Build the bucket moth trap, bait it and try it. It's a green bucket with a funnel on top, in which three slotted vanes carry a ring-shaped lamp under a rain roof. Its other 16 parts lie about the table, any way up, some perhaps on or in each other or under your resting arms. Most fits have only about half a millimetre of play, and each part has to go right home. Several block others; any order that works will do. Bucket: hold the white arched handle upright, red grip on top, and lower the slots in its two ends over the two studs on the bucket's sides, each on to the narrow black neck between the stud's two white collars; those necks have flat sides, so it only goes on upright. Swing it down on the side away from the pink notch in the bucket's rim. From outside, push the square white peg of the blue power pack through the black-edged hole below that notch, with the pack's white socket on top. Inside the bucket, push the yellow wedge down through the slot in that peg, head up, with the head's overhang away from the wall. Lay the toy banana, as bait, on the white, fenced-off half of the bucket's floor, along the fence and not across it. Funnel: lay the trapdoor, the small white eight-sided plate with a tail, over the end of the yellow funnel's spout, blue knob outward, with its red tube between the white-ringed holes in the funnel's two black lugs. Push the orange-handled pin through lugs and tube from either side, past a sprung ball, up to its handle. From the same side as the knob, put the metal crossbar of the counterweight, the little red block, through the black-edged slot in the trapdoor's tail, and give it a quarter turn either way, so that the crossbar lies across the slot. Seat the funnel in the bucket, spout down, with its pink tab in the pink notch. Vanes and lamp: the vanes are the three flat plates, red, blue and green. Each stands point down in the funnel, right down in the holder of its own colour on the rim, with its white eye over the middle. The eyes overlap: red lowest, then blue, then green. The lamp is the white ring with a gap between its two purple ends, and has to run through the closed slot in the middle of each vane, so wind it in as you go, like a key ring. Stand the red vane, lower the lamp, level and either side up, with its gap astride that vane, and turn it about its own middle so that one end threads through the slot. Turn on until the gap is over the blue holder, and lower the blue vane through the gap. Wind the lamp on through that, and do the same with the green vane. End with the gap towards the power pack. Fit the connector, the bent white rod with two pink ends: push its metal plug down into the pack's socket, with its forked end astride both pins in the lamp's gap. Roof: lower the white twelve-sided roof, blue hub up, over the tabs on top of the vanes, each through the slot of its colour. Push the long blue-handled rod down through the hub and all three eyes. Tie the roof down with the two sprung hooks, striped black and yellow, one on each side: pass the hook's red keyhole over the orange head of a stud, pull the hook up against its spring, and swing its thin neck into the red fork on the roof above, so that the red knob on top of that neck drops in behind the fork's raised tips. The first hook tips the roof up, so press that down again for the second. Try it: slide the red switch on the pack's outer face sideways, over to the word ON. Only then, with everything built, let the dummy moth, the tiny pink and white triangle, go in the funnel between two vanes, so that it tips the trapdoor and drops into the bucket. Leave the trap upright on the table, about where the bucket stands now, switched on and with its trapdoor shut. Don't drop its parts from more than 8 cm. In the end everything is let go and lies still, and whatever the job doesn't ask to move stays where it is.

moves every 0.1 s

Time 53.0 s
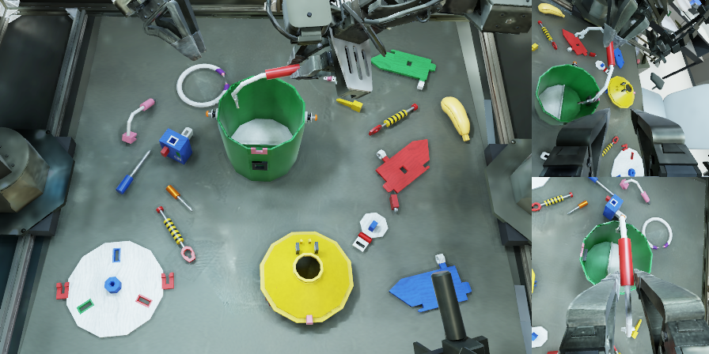C564 R507639358436576510487477596012 L475631359567556452509558581025

R481504509482511507490 L469505500521497504500
R480505510482512507490 L470505498521498504500
R483510510485511506490 L470505497521499504500
R487514508488509505490 L470506498521499505500
